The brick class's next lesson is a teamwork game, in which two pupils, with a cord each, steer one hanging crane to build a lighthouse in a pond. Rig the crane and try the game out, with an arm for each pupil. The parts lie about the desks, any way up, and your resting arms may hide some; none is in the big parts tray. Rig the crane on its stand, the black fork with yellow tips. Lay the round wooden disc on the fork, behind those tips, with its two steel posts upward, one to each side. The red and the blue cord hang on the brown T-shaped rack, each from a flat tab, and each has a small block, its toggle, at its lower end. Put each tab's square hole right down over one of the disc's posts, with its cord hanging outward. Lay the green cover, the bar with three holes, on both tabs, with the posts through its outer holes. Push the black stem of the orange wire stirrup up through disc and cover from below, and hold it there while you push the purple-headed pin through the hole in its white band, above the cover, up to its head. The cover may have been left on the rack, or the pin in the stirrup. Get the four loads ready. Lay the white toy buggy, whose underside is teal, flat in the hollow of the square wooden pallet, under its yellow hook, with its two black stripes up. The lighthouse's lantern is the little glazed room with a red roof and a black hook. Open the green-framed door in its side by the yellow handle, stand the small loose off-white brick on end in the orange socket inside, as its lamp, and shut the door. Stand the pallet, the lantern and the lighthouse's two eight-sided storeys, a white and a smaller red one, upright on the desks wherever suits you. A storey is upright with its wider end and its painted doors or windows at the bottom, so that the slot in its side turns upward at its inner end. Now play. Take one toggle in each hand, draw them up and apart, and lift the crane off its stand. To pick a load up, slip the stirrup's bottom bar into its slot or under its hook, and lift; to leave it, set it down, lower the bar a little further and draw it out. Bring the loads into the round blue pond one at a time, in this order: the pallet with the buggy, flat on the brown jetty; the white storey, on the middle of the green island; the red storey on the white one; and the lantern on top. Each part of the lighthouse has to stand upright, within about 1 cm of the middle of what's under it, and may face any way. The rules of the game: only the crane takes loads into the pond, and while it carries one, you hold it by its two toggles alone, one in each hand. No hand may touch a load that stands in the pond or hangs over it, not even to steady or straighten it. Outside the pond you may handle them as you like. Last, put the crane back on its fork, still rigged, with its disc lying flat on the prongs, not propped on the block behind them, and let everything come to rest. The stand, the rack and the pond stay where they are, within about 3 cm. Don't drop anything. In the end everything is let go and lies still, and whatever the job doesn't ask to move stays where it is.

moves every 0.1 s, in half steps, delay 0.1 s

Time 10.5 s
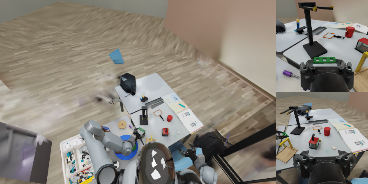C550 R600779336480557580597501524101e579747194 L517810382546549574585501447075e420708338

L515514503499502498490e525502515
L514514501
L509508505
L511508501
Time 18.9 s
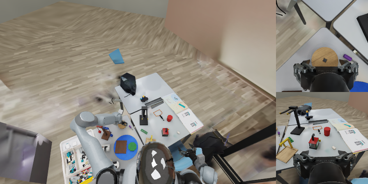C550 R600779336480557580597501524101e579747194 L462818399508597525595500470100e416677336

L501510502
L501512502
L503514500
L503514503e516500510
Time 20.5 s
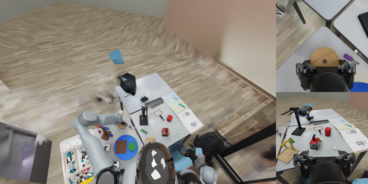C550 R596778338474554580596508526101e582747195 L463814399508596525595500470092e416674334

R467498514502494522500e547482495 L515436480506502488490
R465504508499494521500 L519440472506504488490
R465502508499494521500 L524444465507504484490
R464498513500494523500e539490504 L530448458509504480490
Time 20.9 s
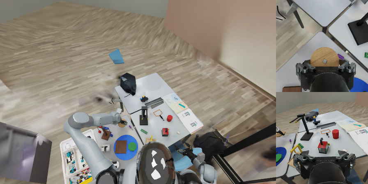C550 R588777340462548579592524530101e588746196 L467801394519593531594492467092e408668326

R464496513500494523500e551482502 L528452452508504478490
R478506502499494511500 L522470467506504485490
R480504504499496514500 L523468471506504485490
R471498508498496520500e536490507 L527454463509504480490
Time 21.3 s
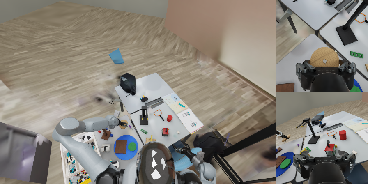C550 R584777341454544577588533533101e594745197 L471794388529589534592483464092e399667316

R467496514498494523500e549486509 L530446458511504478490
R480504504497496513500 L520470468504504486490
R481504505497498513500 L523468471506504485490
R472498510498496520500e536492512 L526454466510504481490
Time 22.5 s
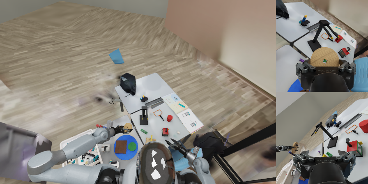C550 R565774347432524569561571535101e612743206 L487768365567559546574456449092e379688272

R467498514492496522500e547488529 L525482461510506477490
R455502511486494527500 L532480454516508469490
R449498516484494531500 L531498446514508466490
R451494519484494531500e524516542 L532504451515508467490
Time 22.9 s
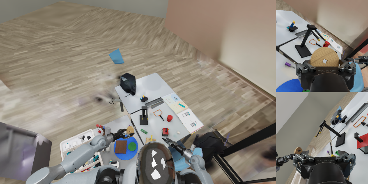C550 R555773351425514565542586529101e618745214 L494764355581535547559447439092e380703258

R450494520483494529500e535506546 L535516467516508469490
R449500516483492527500 L544520478514510470490
R450496515483492527500 L557518503513508469490e548666467
R457496517483494524500e520510540 L563518521510506471490e565668481
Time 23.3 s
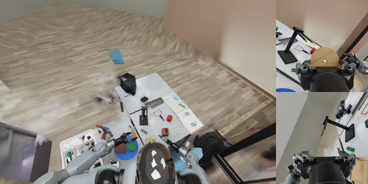C550 R545771354420506560521596519101e621748221 L505766353589512543542444429092e386721256

R467496514487496516500e536494541 L550510527511504478490
R469502510486494511500 L545512533507504484490
R466498512487494516500 L550510542507504484490
R469496512489496514500e523498538 L548510541507504484490
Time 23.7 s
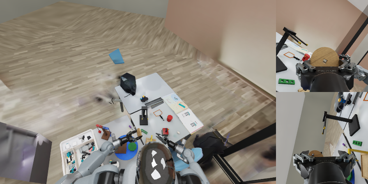C550 R538770356418503557510599509101e624750228 L516767360591496540532444423092e396743257

R478498508490498510500e539482535 L535512528504502489490
R474502506489494509500 L527510524504502492490
R471500508488494510500 L525504521504502492490
R475496510490496510500e522494536 L522504521502502493490
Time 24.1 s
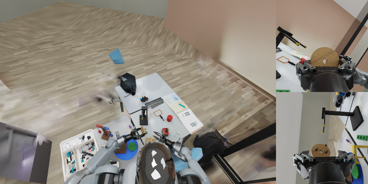C550 R533770358416502554503600502101e628749234 L521769364592490539527444422092e404753261

R481496508492496509500e533482540 L520506515503502495490
R483502504493496503500 L516504513e526524507
R485500504494498505500 L509502505
R487498506495498507500e524484530 L501498502
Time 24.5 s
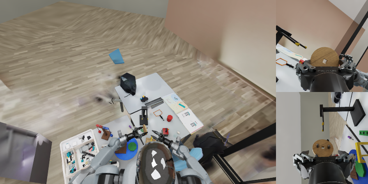C550 R530770359415500553498600497101e631748240 L525769366592488538525445421092e408757264

R488500504494498505500e532478536
R490502503494496502500
R487500503495498504500
R491498505e515488524
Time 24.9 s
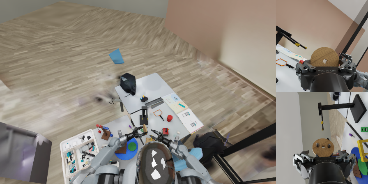C550 R528770360414499551494600493101e634746245 L524769366592488538525445421092e409757264

R494500502e518484522
hold
hold
hold
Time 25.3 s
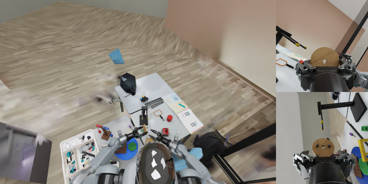C550 R527770360414499551494600492101e635746247 L524769366592488538525445421092e409757263

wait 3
R482500512497498503500
R467500519
R471498515
R477500513497500500500e504500530
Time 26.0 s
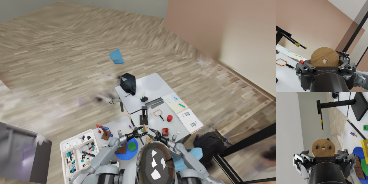C550 R522770363414498551492599490101e633748251 L524769366592487538525445421092e409757263

R479502515e506496533
R479500509
R481500508
R485500507
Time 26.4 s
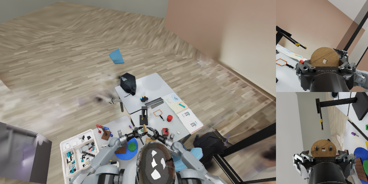C550 R518770365414499551493599490101e633749255 L524769366592487538525445421092e409757263

R491500505e507494518
R494502505e509492521
R491502505
R489500506
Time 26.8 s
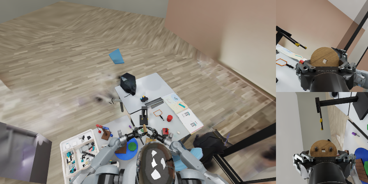C550 R517770366414499551493599490101e633749257 L524769366592487538525445421092e409757263

R489500506
R493500503
R496500501500498500460e504494512
R497500500500498500460e506492511
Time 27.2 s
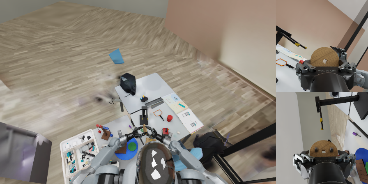C550 R515770367414499550493599489092e633750258 L524769366592487538525445420092e409757263

R501502502500500500460
R503502500500500500460
R503500500500500500460
hold
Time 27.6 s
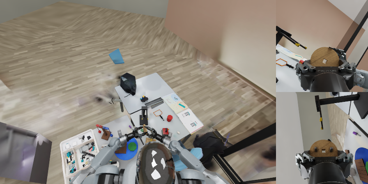C550 R515770367413499550493599489092e633749259 L524769366592488538525445421092e409757263

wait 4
L498500501499500498514
L498500501499500498510
L500500500500500500508
hold
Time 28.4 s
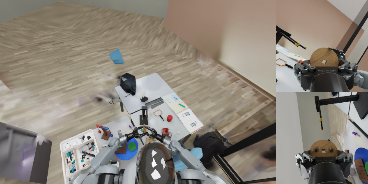C550 R515770367413499550493599489092e633749259 L524769366592487538525445421100e408757263

hold
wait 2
L477504493
L453508484
L437508479501502502500
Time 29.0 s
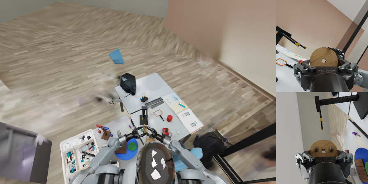C550 R515770367413499550493599489092e633749259 L520769364592487538525445420100e406755262

L434506476501502504500
L434506479502502506500
R499482511498504491490e515482516 L437494479505510516460
R499466524495506484490e522474521 L433484485509516526460
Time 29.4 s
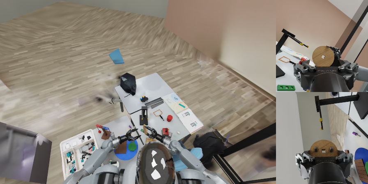C550 R515769369415505552497599487092e634748261 L505770359595494532525449418081e397744259

R496464514500500490490 L459484494507510518460
R497456518500502487490 L468488492507508515466e478464502
R501452530494506477490 L461488483506512521478e471450503
R498434530498504481490 L455484492508510519489
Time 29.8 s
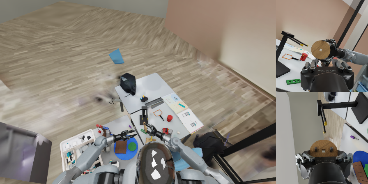C550 R516763373418516554508598483092e637745265 L497768357597505525525456414041e390734260

R496434529498504481490 L458484490507512518500
R499440534495508475490 L453488484505514522500
R498434532499506480490 L455486492506510521500
R496434529498504481490e479508560 L457488488505512519500
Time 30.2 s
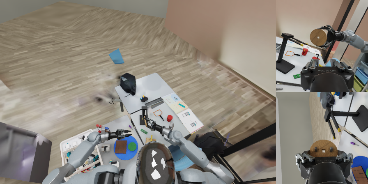C550 R515752380424530557522595479092e637743275 L488764355597517518523464410039e384721262

R499436537494506477490e471510578 L453488484506514521500
R496432534498506481490 L455486492508510519500
R499436537500506477490 L451488491508512522500
R500440541496506470490 L443486487507516525500
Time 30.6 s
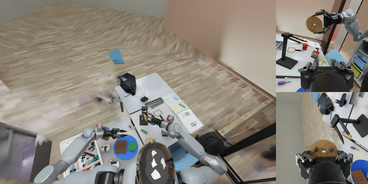C550 R516741387435549558540587471092e631742292 L477762351594533508518472406039e380706265

R497450531500504482490 L459486497507510518500e493446511
R498466530502502480490e466484569 L456492500506510521500
R505488532498502468490e460470581 L439492495507516525500
R500482538504500466490 L426484511511518530500e500444518
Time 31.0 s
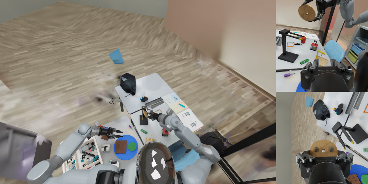C550 R516735393446561559555578470092e624737308 L466759350588548501512480403039e379692268

R506498536505500462490 L425492512510518531500e503460516
R502504519502500477490 L457490514507508515500
R499496508e516462513 L458494518507508518500
R504500505e525462503 L440500518506514523500e512428537
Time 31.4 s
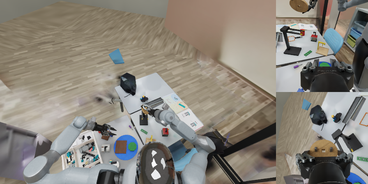C550 R515735396454566559564571471092e621731317 L457759352580559496507485401039e379683272

R508500507 L452494521507510518500
R505500503 L453498525507508518500
R504500502 L443502525508514522500
R503500503e514478499 L450496528507510518500
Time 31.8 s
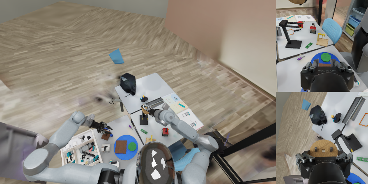C550 R516735396455566560565570471092e624727318 L446758357570571493498492400039e382673278

R503500503e516474500 L456500522505508516500
R507500505 L458502518505508516500e520456530
R503500503 L464496522504508515500e520454530
R503500503 L468500518503506513500
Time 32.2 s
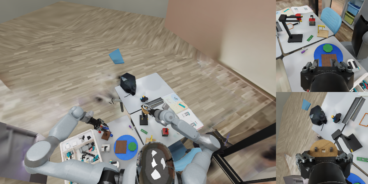C550 R516735396455566560565570471092e625724318 L438758361561579491493495400039e385665284

R503498503 L477502513502504509500
R503498503e510484500 L482500509502504506500
R503500503e510482500 L484500508502504506500
R507500505 L486498509e514474514
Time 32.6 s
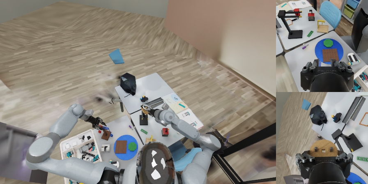C550 R516735396455566560565570471092e626723318 L434758363557582491490496401039e387661287

R504500505 L486498509501502504500e515472516
R504498505 L482502507502502506500
R503498503 L485500507502502506500
R503500503 L488500507
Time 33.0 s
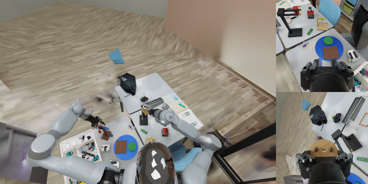C550 R516735396455566560565570471092e626722318 L431758364554584490488496401039e389657289

R504500502 L492498506e512480511
R504500502 L497500503e511482507
R503500503 L496500501
R503500503
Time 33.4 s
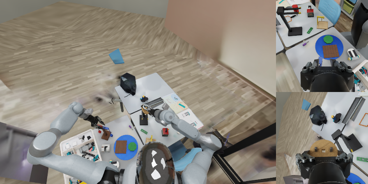C550 R516735396455566560565570471092e626722318 L431758364553584490488496401039e390656290

R503500503
R503500503
R503500503
R503500503
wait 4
R502508506501498492490
R503516510503498482490
R503528516506496472490
R501536517506494467490
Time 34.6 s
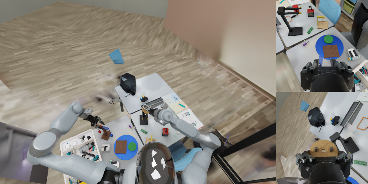C550 R518739399464571561576560475092e624718322 L431758364553584491488496401039e390656290

R504544517507494464490e479456538
R504548515508492462490e479452535
R508550516510492461490
R504554515507492461490
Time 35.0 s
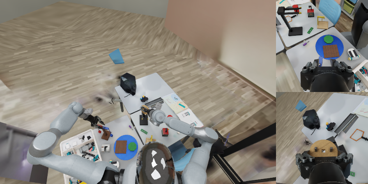C550 R519749403481574564590539482092e618712329 L431758364553584491488496401039e390656290

R504556515505492462490
R505554516507494464490e467464532
R507554515508494462490e464458532
R508550516508492462490
